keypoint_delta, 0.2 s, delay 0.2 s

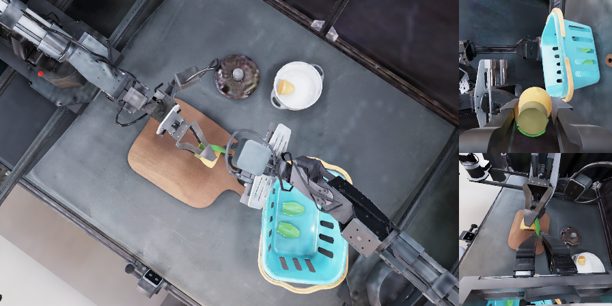R -4 694 60, -74 58 34, 38 -5 92, 4. L -39 693 53, 81 18 -56, -15 98 10, 34. Camera 912, 0 100 8, 100 0 0

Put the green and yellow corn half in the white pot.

R527499527503502501499503493 L501499501501490498498509501
